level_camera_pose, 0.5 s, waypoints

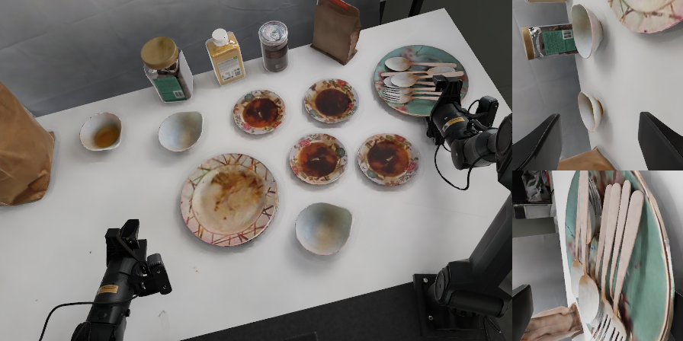R 329 782 539, -2 44 90, 0 90 -44, 94. L -321 686 203, -4 45 89, -3 89 -45, 50. Camera 838, -11 90 43, 99 12 0
R582696385498544590500590456094 L420672301496545589497589455050

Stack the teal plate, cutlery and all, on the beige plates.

R582695386498543590501590457094
